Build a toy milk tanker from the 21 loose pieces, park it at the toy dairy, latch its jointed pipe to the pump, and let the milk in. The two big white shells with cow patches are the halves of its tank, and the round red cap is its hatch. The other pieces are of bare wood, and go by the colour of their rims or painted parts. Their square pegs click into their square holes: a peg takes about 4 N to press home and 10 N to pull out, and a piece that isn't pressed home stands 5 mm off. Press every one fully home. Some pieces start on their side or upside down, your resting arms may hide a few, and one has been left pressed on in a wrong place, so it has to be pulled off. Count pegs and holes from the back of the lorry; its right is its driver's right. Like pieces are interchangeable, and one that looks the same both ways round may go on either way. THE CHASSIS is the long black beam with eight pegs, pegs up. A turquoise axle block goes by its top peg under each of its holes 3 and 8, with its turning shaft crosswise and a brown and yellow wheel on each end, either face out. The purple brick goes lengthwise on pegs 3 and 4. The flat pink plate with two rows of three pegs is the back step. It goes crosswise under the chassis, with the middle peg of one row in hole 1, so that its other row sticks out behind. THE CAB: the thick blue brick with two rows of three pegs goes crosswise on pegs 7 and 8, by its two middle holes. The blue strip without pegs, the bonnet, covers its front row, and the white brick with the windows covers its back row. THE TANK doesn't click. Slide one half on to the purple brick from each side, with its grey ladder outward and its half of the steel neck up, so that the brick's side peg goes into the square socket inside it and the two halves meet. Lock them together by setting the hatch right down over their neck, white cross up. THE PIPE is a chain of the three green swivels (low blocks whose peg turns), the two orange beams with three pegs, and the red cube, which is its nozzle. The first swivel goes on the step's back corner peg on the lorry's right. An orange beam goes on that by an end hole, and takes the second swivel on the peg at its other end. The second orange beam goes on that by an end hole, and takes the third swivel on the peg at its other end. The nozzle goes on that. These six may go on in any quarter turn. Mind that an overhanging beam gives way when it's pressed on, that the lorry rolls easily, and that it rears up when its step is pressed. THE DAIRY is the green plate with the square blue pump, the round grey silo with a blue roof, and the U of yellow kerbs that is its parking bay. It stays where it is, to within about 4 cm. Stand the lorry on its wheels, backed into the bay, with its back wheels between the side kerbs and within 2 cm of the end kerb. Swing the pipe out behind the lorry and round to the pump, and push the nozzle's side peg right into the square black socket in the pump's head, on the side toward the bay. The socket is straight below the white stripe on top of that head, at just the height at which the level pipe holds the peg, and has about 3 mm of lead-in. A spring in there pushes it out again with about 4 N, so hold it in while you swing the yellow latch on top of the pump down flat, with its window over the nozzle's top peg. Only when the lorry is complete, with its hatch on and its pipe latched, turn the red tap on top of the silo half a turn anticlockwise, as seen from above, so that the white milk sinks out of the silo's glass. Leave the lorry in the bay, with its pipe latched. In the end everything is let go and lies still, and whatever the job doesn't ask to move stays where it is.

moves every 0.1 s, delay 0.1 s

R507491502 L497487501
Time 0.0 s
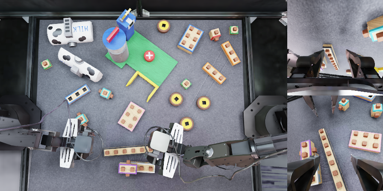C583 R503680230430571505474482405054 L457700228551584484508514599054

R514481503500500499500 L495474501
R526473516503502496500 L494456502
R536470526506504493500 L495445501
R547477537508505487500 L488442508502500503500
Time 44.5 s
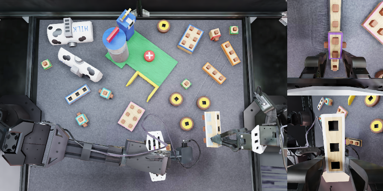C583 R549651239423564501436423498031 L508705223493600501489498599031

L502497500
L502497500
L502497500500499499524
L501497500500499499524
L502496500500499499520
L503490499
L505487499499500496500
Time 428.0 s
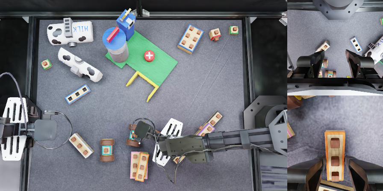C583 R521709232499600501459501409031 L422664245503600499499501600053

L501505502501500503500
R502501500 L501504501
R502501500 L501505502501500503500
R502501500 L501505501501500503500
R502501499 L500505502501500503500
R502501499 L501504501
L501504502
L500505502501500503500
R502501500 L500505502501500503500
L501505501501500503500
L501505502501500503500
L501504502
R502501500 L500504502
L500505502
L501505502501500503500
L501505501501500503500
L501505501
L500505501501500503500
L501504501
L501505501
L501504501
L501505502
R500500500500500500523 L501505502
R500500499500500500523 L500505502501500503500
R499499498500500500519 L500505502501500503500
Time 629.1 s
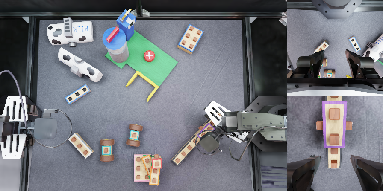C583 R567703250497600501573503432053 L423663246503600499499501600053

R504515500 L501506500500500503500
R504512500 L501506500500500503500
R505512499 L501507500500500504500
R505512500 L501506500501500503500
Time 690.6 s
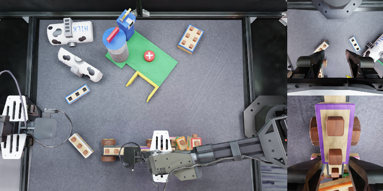C583 R520697223515599502501502400031 L423663246503600499499501600053

R505497498 L501506500500500503500
R503498498 L502506499500500503500
R503498498 L501506499500500503500
R502497498 L501506499500500503500
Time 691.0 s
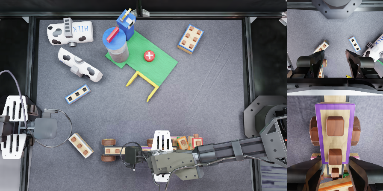C583 R520697223515599502501502400031 L423663246503600499499501600053

R502498498 L501506499500500503500
R503498498 L501506499500500503500
R502497498 L501506500500500503500
R503497498 L502506499500500503500
R502497498 L502506499500500503500
R502498498 L501506499500500503500
R503498499 L502506499
R502497498 L501506499500500503500
R502498498 L502505500500500503500
R503499498 L501506499500500503500
R502497498 L501506499500500503500
R502498499 L502506499500500503500
R503498498 L502506499500500503500
R502497498 L501506499500500503500
R503498497 L501506500500500503500
R502497497 L501506499500500503500
R503498498 L501506499500500503500
R503500498 L501506499500500503500
R503502498500500499490 L501507499500500504500
R504503497 L502506499500500503500
R504505497500500498490 L502506500500500503500
R504505497 L500506499500500503500
R505505498 L501506499500500503500
R504505498 L501506499500500504500
R503504498 L501506500500500503500
R503504498 L501506499500500503500
R503504498 L501506499500500503500
R504505498 L501506499500500504500
R504505498 L501506499500500503500
R504505497 L501506499500500503500
R504505498 L501506500500500503500
R504505498 L502505499500500503500
R504504497 L501506499500500503500
R504504498 L501506499500500503500
R503503499 L501506500500500503500
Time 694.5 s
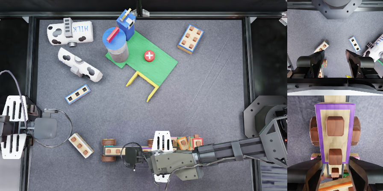C583 R521697223516599501501501400031 L423663246503600499499501600053

R502502500 L501506499500500503500
L501506500501500503500
L502506499500500503500
L501505499500500503500
L501506499500500503500
L502506500500500503500
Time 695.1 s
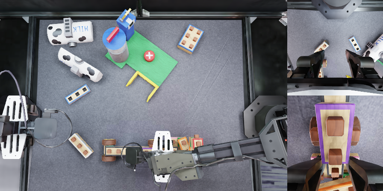C583 R521698223516599502501501400031 L423663246503600499499501600053

R502502500 L501506499500500503500
L502506499500500503500
L501506499500500503500
L502506499
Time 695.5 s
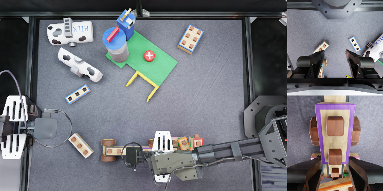C583 R521698223517599502501502400031 L423663246503600499499501600053

L501506499500500503500
L501506500500500504500
L502506500500500503500
L501506500500500503500
L501505499500500503500
L501506499500500504500
L502506499500500503500
R498499500 L502506499500500503500
R495498499 L501506499500500503500
R493498499 L501505500
R490498500 L501506499500500503500
R490498500 L502506500500500503500
R489496500 L501506499500500504500
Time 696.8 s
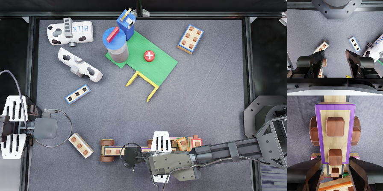C583 R520698222517598502501502400031 L423663246503600499499501600053

R489497500 L501506499500500503500
R489497501 L501506499500500503500
R490496502 L501506500500500503500
R494497502 L501506500500500503500
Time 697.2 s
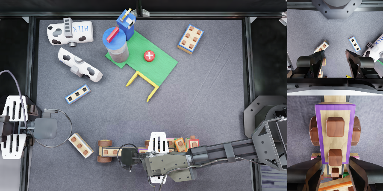C583 R518698222518598502501502400031 L423663246503600499499501600053

R495498503 L502506499500500503500
R494497503 L502506499500500503500
R494496502 L501506499500500503500
R495497502 L502506499500500503500
R496497502 L501506499500500503500
R495497503 L501506500500500504500
R495497503 L501506500500500503500
R494497503 L501506500501500503500
R495497503 L501505499
R495497503 L502506499500500503500
R496497503 L501506499500500503500
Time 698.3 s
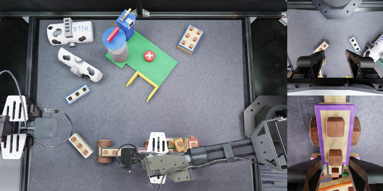C583 R518698222518598502501502400031 L423663246503600500499501600053

R492496502 L501507500500500504500
R490496502 L501506499500501503500
R487495502 L501506499500501503500
R486495503 L502506499500500503500
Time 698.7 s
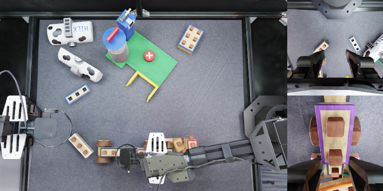C583 R516698221518598502501502400031 L423663246503600499499501600053

R486494504 L501506500500500503500
R487495503 L502506499500500503500
R487495503 L501506499500501503500
R486494503 L501506499500500503500
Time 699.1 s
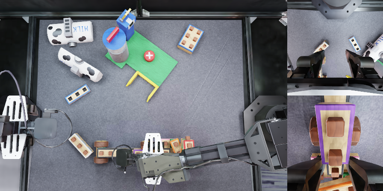C583 R514697221518598502501502400031 L423663246503600499499501600053

R486495505 L501506500500500503500
R486495503 L501506500500500503500
R489495504 L501506499500500503500
R492495503 L501506499500500504500
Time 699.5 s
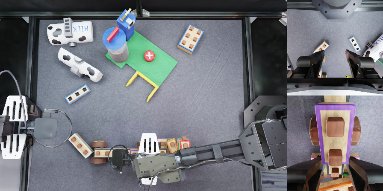C583 R511697221518598502501502400031 L423663246503600499499501600053

R494495504 L501506499500500503500
R493495504 L501506499500500503500
R494495504 L501506500500500503500
R494495504 L501506499500500503500
R493495504 L501506499500500503500
R494495504 L501506499500500503500
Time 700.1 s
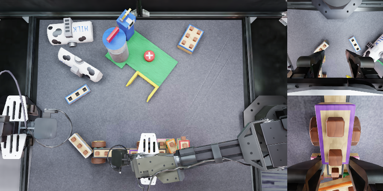C583 R510697221518598502501502400031 L423663246503600499499501600053

R496498504 L501506500500500503500
R496497504 L502506499500500503500
R496497503 L501506500500500503500
R496497504 L501506499500500503500
R495497503 L502506499500500503500
R497498503 L502506499500500503500
R496496503 L501506500500500503500
R495496503 L501506499500500503500
R497497502 L501506499500500503500
R496496504 L501506499500500503500
R496497504 L502506500500500503500
R496497503 L501506499500500503500
R496497503 L502505500
R496497504 L502506499500500503500
R496496504 L501506500500500503500
R497497503 L501506499500501503500
R497497502 L501506499500500503500
R496497504 L501506499500500503500
R497497503 L501506499500500503500
R497498502 L501506499500500503500
R497498502 L501506500500500504500
R497497502 L501506500500500503500
R497498503 L501506499500500503500
R497498503 L501506499500500503500
R498497502 L501506499500500503500
R498498502 L502506500500500503500
R497498503 L501506500500500504500
R497497501 L501506500500500503500
R498498502 L501506499500500503500
R498498502 L501506499500500504500
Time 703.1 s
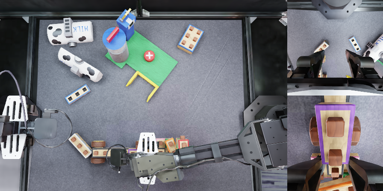C583 R510697222517599502502502400031 L423663246503600499499501600053

R498498502 L502506500
R498498501 L501505500
R498498501 L501506499500500503500
R498497500 L501506499500500503500
R499497498500499501490 L502506499500500503500
R500498498 L502506499500500503500
R499498499 L501506500500500503500
R499498498 L502506499500500503500
R499498499 L502506499500500503500
L501506499500500503500
R499498499 L502506499500500503500
R500497498 L501506500500500503500
R499497498 L502505500500500503500
L501506500500500503500
R500498498 L502506500501500503500
R499498498 L502506499500500503500
R500498499 L501506499500500503500
R499498498 L502506500500500503500
R500498499 L501506499500500503500
R500498499 L501507499500500504500
R499498499 L501506500500500503500
R500498498 L501505499
R500498498 L501506500500500503500
R500498497 L501506499500500503500
R500498496 L502506500500500503500
R500498498 L502506499500500503500
R500497498 L501506499500500504500
R501499497 L501506499500500503500
R502497498501499500490 L501505499500500503500
R502497498 L501506500500500503500
R502498497 L502506499500500503500
R501498498 L501506500500500504500
R501497498 L502505499500500503500
R501499497 L501506499500500503500
R500498499 L501506499500500503500
R501498498 L502506500500500503500
R501498498 L501506500500500503500
R501497498 L501506499500500503500
R500498499 L501507499500500504500
R500498498 L501506500500500504500
R501498498 L501506499500500503500
R501498497 L502505499
R501498498 L501506500500500503500
R500499498 L501506500500500503500
R501500499 L501506499500500503500
R501501498 L502506499500500503500
R501501498500500499490 L501506499500500504500
R502501499 L501506500501500503500
R502503498 L501506499500500503500
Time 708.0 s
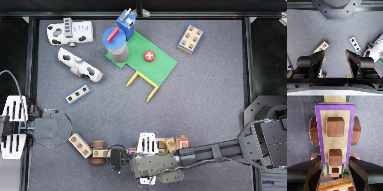C583 R510696222518598503502502400031 L423663246503600499499501600053

R501502498 L501506499500500503500
R501502498 L502506499500500503500
L501506499500500503500
R500501498 L501506500500500503500
R499500498 L501506499500500504500
R499500497 L501507499500500504500
R500501498 L501505499
R500501498 L501506500500500503500
L501505499
R501501498 L501505499
R500500498 L501506499500500503500
L502506500500500503500
L502506499500500503500
R500502499 L502506500500500503500
R500503499 L501506499500500503500
R501504498 L501506499500500503500
R502505498500500499490 L502506499500500503500
R502504499 L502506500500500503500
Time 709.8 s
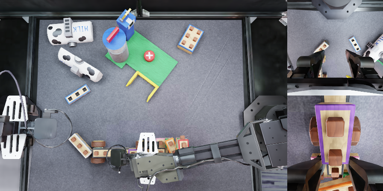C583 R510697222518598503502502400031 L423663246503600499499501600053

R502504499 L502506499500500503500
R502503499 L501506499500500503500
R502502499 L502506499
R501502499 L501505500
R501501499 L502506500
R502502499 L502506499500500503500
R501501498 L502506499500500503500
R502502499 L501506499500500503500
R501502499 L501506499500500503500
R502502499 L501506500500500503500
R502502499 L501507500500500504500
L501506499500500503500
R502501499 L501506499500500503500
R501502499 L502506500500500503500
L502506500501500503500
L501505500500500503500
L501506499500500503500
L501506499500500503500
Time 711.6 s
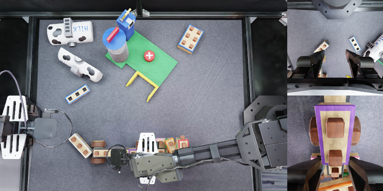C583 R510698221519598503502502400031 L423663246503600499499501600053

L501506499500500503500
L501506499500500503500
L501506500500500503500
L501506499500500504500
L501506499500500504500
R501503500 L500497499500504503494
R501504499 L500487499501507503494
R501504500 L499491495501526502462
R500503501 L498502491501544502464
R501502501 L498510489502554503464
